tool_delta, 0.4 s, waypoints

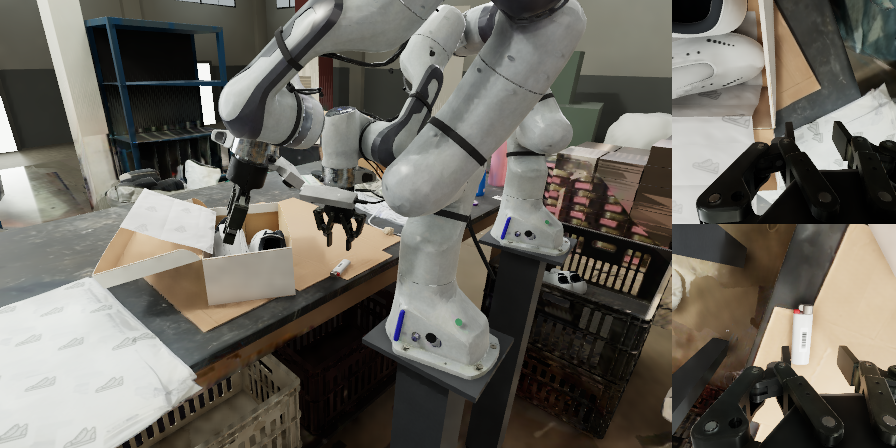R 11 458 939, 1 100 0, -91 1 41, 50. L -218 342 745, -33 94 -8, 24 0 -97, 42. Camera 540, 0 39 92, 100 -1 0

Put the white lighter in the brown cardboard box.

R499496526500500501499 L500500500500500500499
